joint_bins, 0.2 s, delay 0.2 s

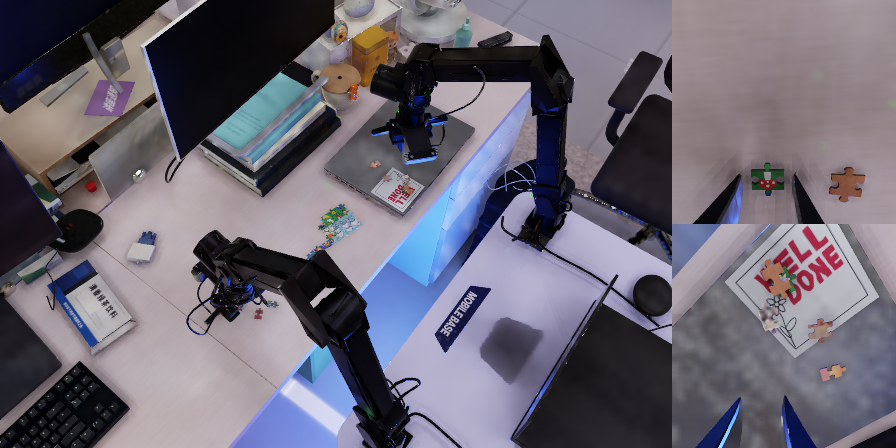R joints 12 103 82 -67 -1 -128, 331 -229 93, 0 0 -100, 63 77 0, 22. L joints -5 112 74 -39 -1 -2, 396 270 14, 19 0 -98, -5 -100 -1, 29. Camera -120 610 1219, 33 -43 -84, -79 -61 0

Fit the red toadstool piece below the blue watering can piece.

128 128 128 128 128 128 65 128 128 128 128 129 128 40
